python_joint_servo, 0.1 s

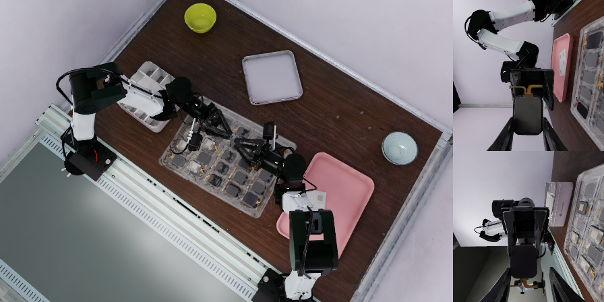R joints 38 111 46 65 -57 89, 261 -22 163, -9 100 -1, 0 -1 -100, 45. L joints -38 113 48 66 57 90, 266 18 171, -8 -100 1, 1 -1 -100, 33. Camera -17 -179 1175, 23 16 -96, 58 -81 0
right.servo_j([0.656, 1.946, 0.803, 1.140, -1.003, 1.562])
right.gripper.move(0.045)
left.servo_j([-0.655, 1.964, 0.835, 1.153, 0.994, 1.563])
left.gripper.move(0.033)

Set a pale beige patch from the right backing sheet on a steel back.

right.servo_j([0.559, 1.783, 0.754, 0.791, -1.100, 1.315])
right.gripper.move(0.046)
left.servo_j([-0.679, 1.915, 0.797, 1.055, 0.909, 1.522])
left.gripper.move(0.026)
